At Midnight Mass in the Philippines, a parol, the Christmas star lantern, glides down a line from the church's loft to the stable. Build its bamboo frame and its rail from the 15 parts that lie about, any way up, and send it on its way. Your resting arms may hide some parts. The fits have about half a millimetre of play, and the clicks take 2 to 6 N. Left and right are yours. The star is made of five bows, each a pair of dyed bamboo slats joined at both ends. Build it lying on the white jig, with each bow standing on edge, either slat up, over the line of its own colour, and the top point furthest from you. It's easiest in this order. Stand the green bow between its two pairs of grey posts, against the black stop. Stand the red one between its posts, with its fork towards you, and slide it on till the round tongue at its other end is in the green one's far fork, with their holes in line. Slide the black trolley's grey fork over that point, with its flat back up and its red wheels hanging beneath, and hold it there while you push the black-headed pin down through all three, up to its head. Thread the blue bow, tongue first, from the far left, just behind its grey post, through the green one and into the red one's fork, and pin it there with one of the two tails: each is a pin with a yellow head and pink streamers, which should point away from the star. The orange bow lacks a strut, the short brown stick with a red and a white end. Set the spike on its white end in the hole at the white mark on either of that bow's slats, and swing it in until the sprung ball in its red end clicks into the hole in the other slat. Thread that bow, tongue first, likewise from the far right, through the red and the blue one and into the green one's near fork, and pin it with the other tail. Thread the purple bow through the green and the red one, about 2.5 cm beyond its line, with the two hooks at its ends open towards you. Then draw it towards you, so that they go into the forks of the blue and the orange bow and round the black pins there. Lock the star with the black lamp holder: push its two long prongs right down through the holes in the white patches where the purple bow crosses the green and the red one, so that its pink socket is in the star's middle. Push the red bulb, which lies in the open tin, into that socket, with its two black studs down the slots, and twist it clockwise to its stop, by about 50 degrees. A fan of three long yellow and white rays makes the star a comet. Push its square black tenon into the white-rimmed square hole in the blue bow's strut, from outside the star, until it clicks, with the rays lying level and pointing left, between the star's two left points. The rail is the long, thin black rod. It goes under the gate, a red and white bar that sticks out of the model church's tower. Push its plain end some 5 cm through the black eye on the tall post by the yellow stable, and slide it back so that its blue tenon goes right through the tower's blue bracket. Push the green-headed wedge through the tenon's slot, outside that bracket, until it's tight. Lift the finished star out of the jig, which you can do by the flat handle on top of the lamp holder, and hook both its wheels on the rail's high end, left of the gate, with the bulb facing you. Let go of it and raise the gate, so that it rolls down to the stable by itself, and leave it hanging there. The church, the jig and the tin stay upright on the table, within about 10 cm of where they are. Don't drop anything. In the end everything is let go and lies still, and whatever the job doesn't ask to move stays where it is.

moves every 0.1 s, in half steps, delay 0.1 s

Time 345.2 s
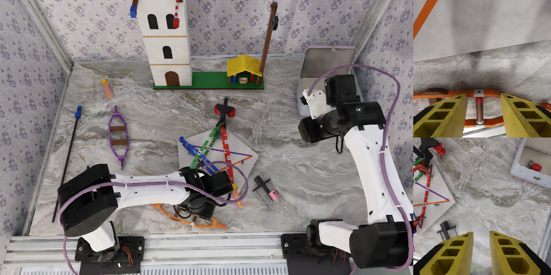C561 R566687356489591539596499529018 L487735313504600506594498466045

L494470500500500503515
L494454500
L494436500
L500420503
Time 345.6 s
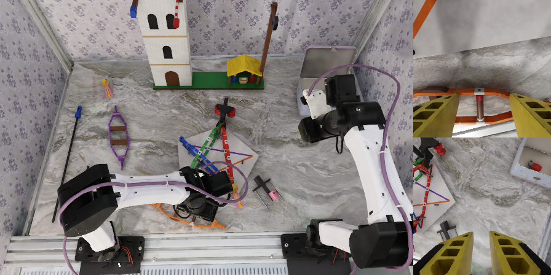C561 R566687356489591539596499529018 L486734313501600504594500466059

L503430503
L500444503
L496460501
L499464501
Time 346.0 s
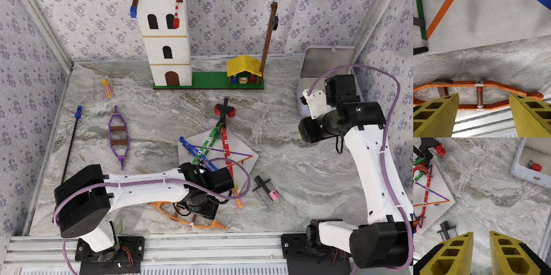C561 R566687356489591539596499529018 L486730313501600504594501466059

L501464504
L504464504504500496500
L504468504504500496500
L503478503
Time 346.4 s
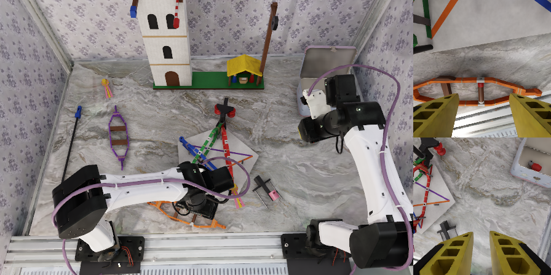C561 R566687356489591539596499529018 L487726313502600505594499466059

L500490503
L497500503
hold
L501502504
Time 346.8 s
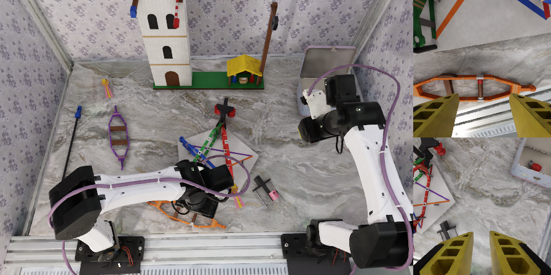C561 R566687356489591539596499529018 L486725313502600505594500466059

hold
hold
hold
hold
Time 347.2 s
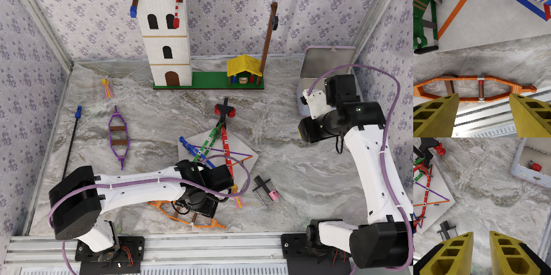C561 R566687356489591539596499529018 L486725313502600506594500466059

hold
L503502497500516500531
L505502493500532503531
L505504490498546504517
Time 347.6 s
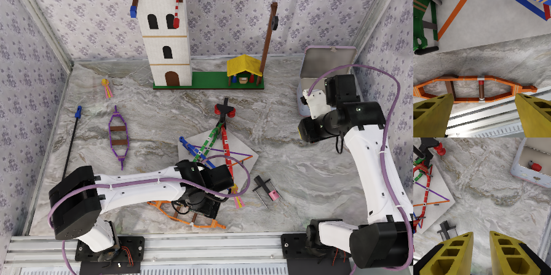C561 R566687356489591539596499529018 L486725313502600506593501462089

L506504489498554504500
L506506486497560506500
L508506482495562507500
L506508480495562507500
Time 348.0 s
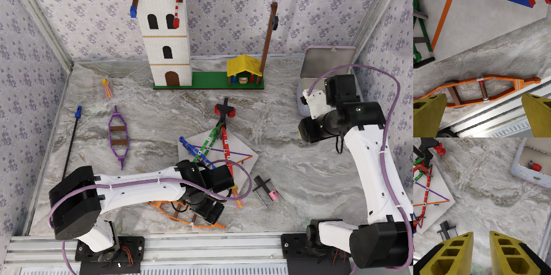C561 R566687356489591539596499529018 L487724313503600506581502441090

L504510478494564508500
L498512477493564510500
L497512479493564510500
L492512480491564508500
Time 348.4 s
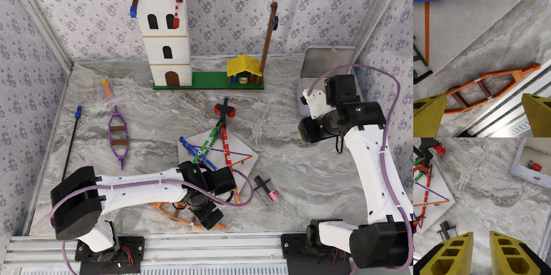C561 R566687356489591539596499529018 L488725312502600506561504421090

L490512480491564508500
L484512482491564508500
L479512484491564508500
L472512485491562508500
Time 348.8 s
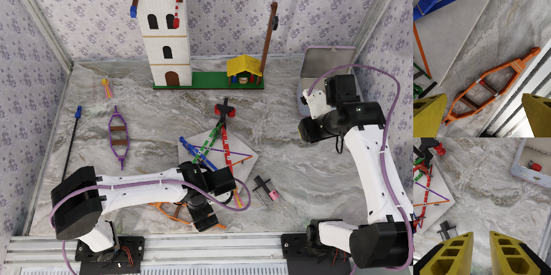C561 R566687356489591539596499529018 L487725312501600506536505407090

L465514486490562507500
L461514484490562507500
L461510487491562505500
L471506486491546502500
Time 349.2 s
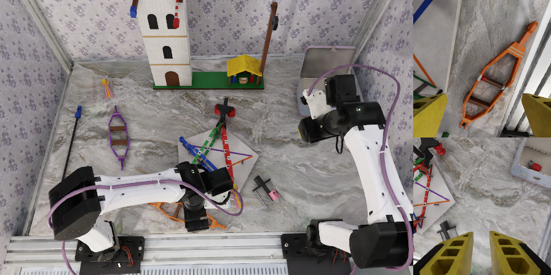C561 R566687356489591539596499529018 L484725312500600505507505400090

L472508485491542502500
L471510486490542504500
L471512486490538504500
L470510485490540504500
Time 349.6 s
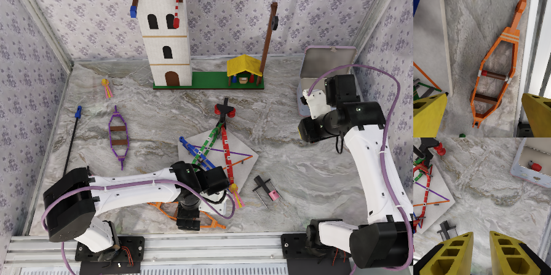C561 R566687356489591539596499529018 L482725313500600505488505401090

L468510483489544502500
L471510483490540501500
L478510482490528501500
L485510481490518501500
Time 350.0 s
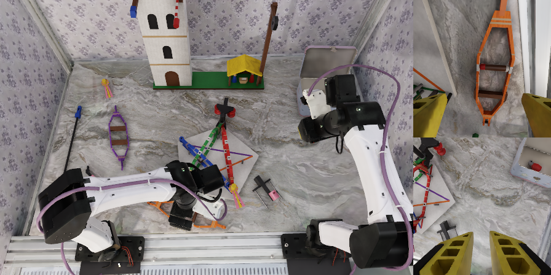C561 R566687356489591539596499529018 L479725313500600505471505405090

L488510481490510501500
L488510481490506501500
L488510481490504501500
L488510481490502501500
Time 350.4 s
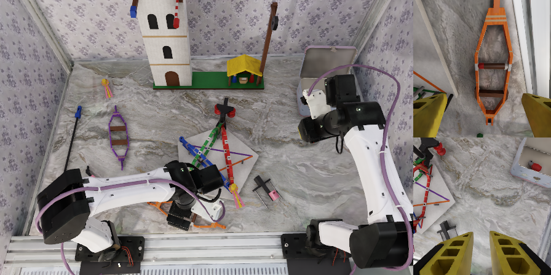C561 R566687356489591539596499529018 L479726313500600505467504406090

L491508484492502500500
L495504488493500498500
L499500493
hold
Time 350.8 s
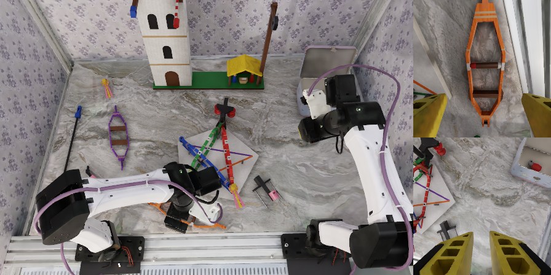C561 R566687356489591539596499529018 L478727311500600501466501406090

hold
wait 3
L506518503
L508534503500498497500
L513538505
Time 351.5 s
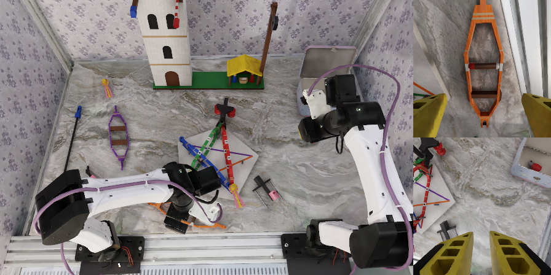C561 R566687356489591539596499529018 L477728310499600500466500406090

L517540506
L521538508503500494500
L518538508
L517530506
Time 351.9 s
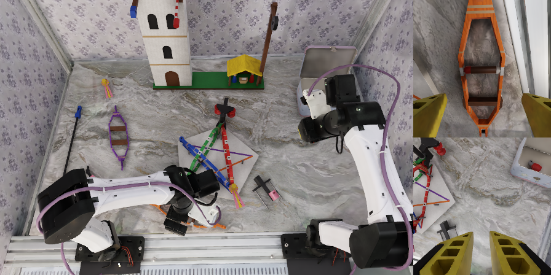C561 R566687356489591539596499529018 L477732310500600500467500406090

L517528506
L513526505501500499500
L508530503
L507530502
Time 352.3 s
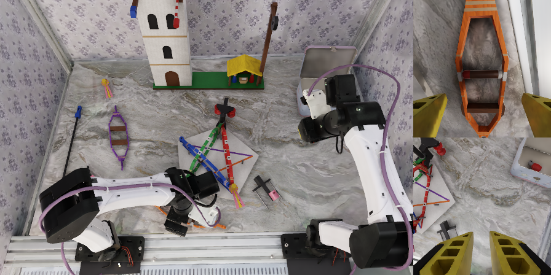C561 R566687356489591539596499529018 L477735310500600500467500406090

L508526503500500500500
L511520503
L513516505
L513514505
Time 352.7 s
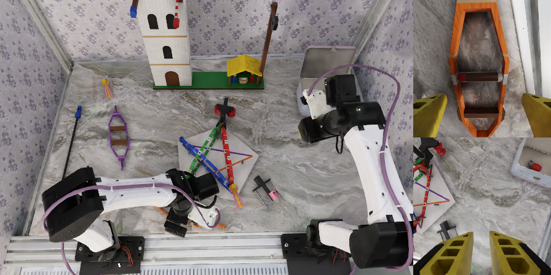C561 R566687356489591539596499529018 L476736310499600500467500406090

L513514505
L511514503
L508510503
L507506502
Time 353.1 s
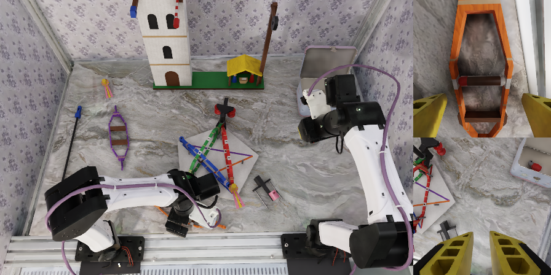C561 R566687356489591539596499529018 L477738310499600500466500406090

L504502502
hold
hold
hold
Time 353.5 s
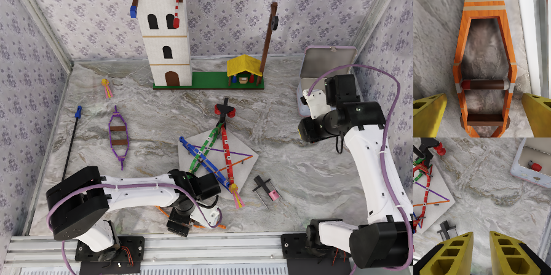C561 R566687356489591539596499529018 L478738310500600500466500406090

L499500499500500503460
L499500499500500503460
L499500501501500501460
L499500501501498501460
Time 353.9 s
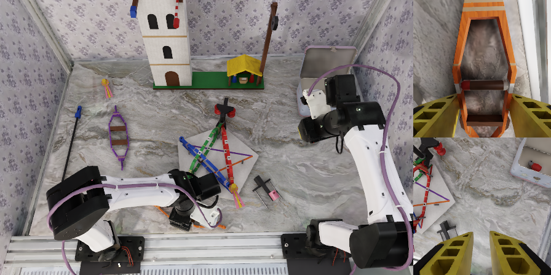C561 R566687356489591539596499529018 L478738310500600500466500406054

L499500501501498501460
L499500501501498501460
hold
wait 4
R472496514495494510531 L500470503501500501490
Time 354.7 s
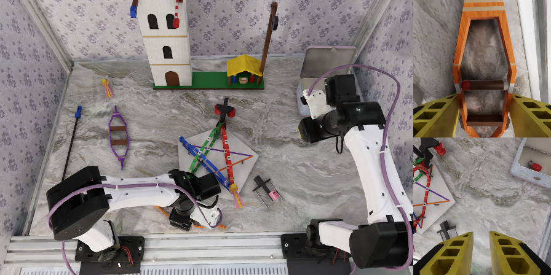C561 R566687356489591539596499529018 L478738310500600500467500406054

R445492529488490519531 L501442504501502499490
R438490533488490522516 L501430504
R421492529483488529500 L511418512505514490490
R413492520479488533500 L516412518508524485490
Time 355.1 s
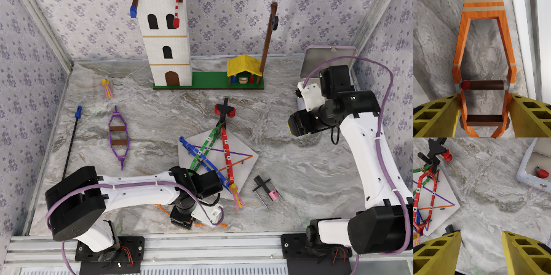C561 R560687362482592535594506533048 L479732311501600500466501406054

R419490518479490530500 L515422519508526485490
R413492515477490532500 L516420523511532482490
R408496509473490533500 L515418525512538481490
R416494506475492529500 L515424522513536482490
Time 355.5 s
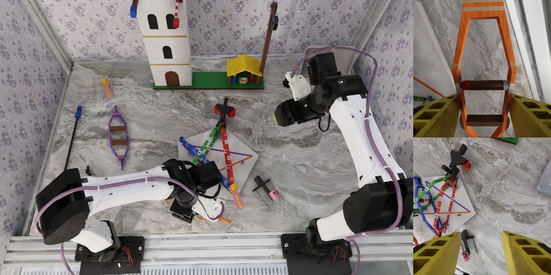C561 R549685368469591527591520537048 L482724315509600504457507410054

R411498506470492530500 L516418523515536481490
R406500505469490531500 L517418522518538481490
R415500499470492530500 L513424520516534482490
R411502495468492530500 L523426525519536480490
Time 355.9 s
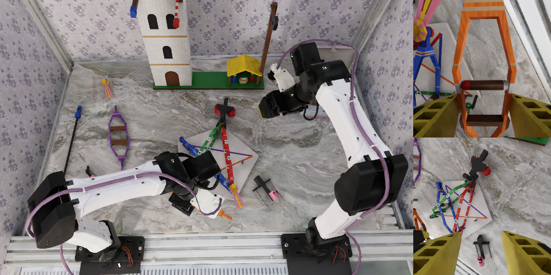C561 R536685372457589518586534539048 L485715318517598509446517418054

R407502493465492530500 L529430528521538475490
R413500493468492527500 L529438528519534477490
R408506489464490525500 L542442534521534473490
R407508485459490527500 L561442539524536467490
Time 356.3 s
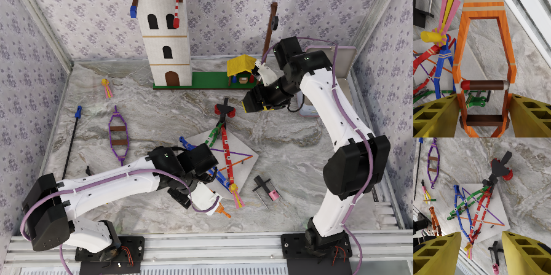C561 R525686374448585506580546538048 L486711322522597512436523426054

R417504484462492524500 L566444537523534466490
R443504479470496517500 L582448547527536459490
R471500475477498513500 L591450555530538456490
R484494477484500509500 L598452565534540455490
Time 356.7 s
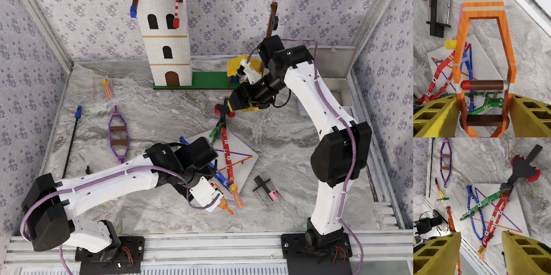C561 R516688375441581497575556536048 L493708327534592517431537437054

R485496481486500508500 L600456568539540456490
R488496481487500507500 L596454566543542458490
R488496481487498507500 L591450563546540458490
R491498484488498505500 L570454547535532465490
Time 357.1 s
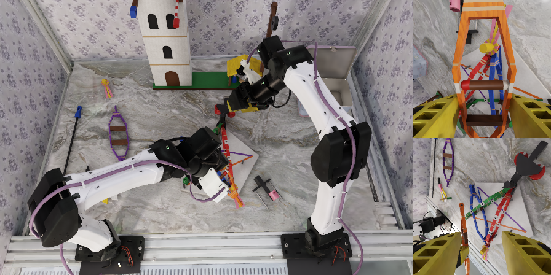C561 R515687374440580495574558534048 L504706337550584523429555455054

R492500488491498502500 L563456542535530468490
R495502494 L558456539534528472490
R496504498 L554456538534526472490
R499504501 L544460530528522477490
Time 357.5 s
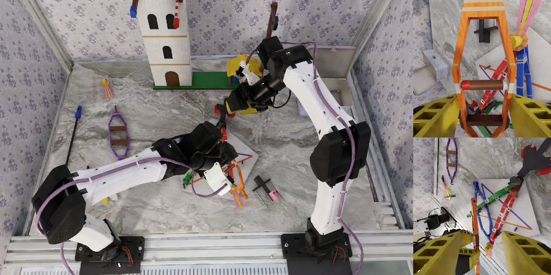C561 R514687372439578491573561532049 L510705342559576528431565469054

R500504503 L537458526528520477490
L534458523526520478490
L534460523525518480490
L533460521523516481490
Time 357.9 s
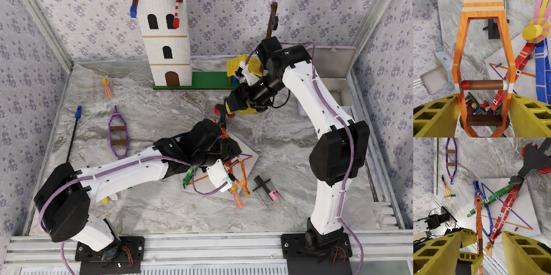C561 R514687372439578491573561532049 L512703345564571530432570478054

L532462520522516480490
L530460521522516480490
L529460520522516480490
L525464515519514482490
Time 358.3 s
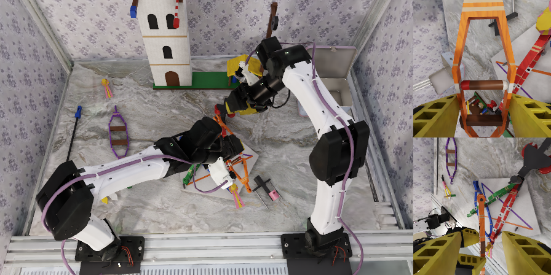C561 R514687372439578491573561532049 L514702348567567532434573484054

L521466508516512485490
L518468505512510486490
L518468505512508486490
L517470506510508488490
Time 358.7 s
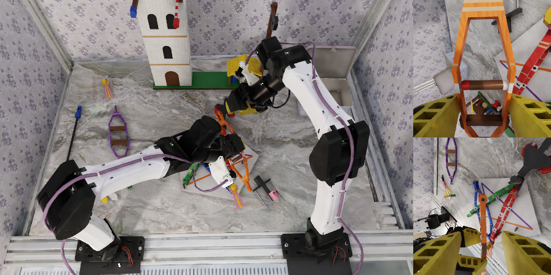C561 R514687372439578491573561532049 L515702348569566532435575487054

L515472505510508488490
L510476505507504490490
L507482502506502495490
L503488500
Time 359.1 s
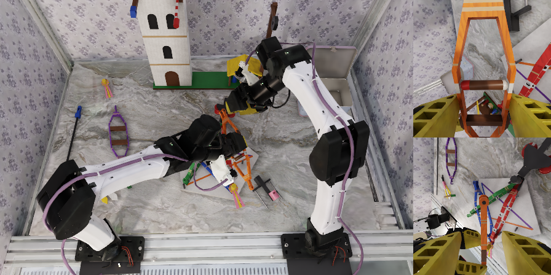C561 R514687372439578491573561532049 L517699349572561532438578491054

L500492500
L499492499
L499494499
L499494499
L499494499
L499494499
L497494500
L497494500
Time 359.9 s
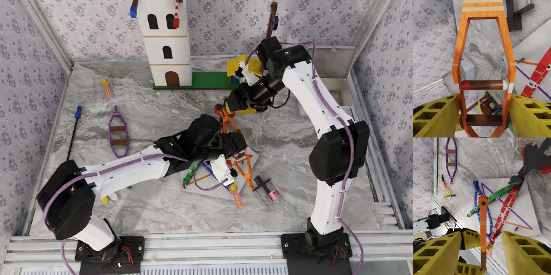C561 R514687372439579491573560532049 L517699349573561532438578492054

hold
hold
hold
L499504501
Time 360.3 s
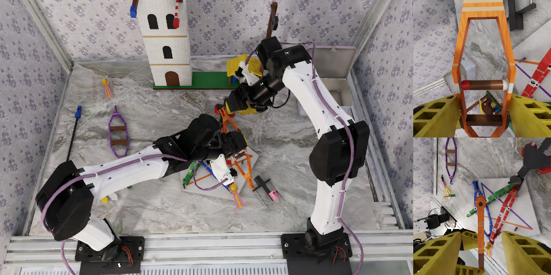C561 R514687372439579491573560532049 L517698349573560533438578493054

L499504501
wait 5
R489512502503502500500
R480522505
R479526503504502499500
R479522503
R483518505506502500500
